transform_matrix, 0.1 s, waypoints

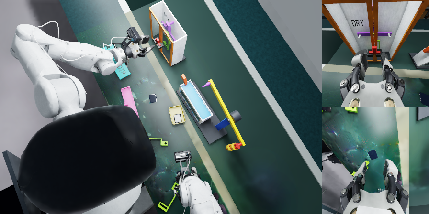R 270 -162 107, 9 24 -97, 95 -32 0, 50. L 397 464 156, 98 8 -20, 8 -100 0, 36. Camera 187 -75 1213, 10 21 -97, 90 -45 0
right matrix: 0.310 0.947 0.086 0.270 0.916 -0.322 0.241 -0.162 0.256 0.004 -0.967 0.107; gripper: 0.050
left matrix: 0.200 0.084 0.976 0.397 0.014 -0.996 0.082 0.464 0.980 -0.003 -0.200 0.156; gripper: 0.036

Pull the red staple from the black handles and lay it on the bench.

right matrix: 0.311 0.947 0.085 0.269 0.916 -0.323 0.240 -0.161 0.254 0.003 -0.967 0.107; gripper: 0.049
left matrix: 0.199 0.082 0.977 0.415 0.012 -0.997 0.081 0.467 0.980 -0.005 -0.199 0.154
